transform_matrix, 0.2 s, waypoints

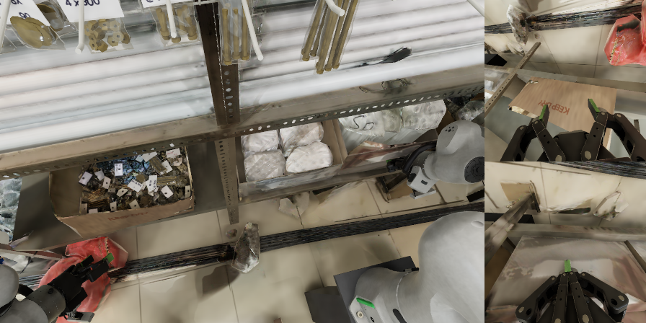R 405 -668 104, 50 -2 -86, -13 99 -10, 0. L 289 413 117, 60 -42 -68, 16 90 -41, 88. Camera 100 -10 1002, 43 -10 -90, -22 -98 0
right matrix: -0.854 -0.131 0.503 0.405 -0.164 0.986 -0.020 -0.668 -0.493 -0.100 -0.864 0.104; gripper: 0.000
left matrix: -0.783 0.157 0.601 0.289 -0.139 0.899 -0.416 0.413 -0.606 -0.409 -0.682 0.117; gripper: 0.088

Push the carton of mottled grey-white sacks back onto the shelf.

right matrix: -0.842 -0.127 0.524 0.426 -0.171 0.985 -0.036 -0.670 -0.511 -0.120 -0.851 0.105
left matrix: -0.784 0.159 0.600 0.290 -0.137 0.899 -0.417 0.413 -0.605 -0.409 -0.683 0.117
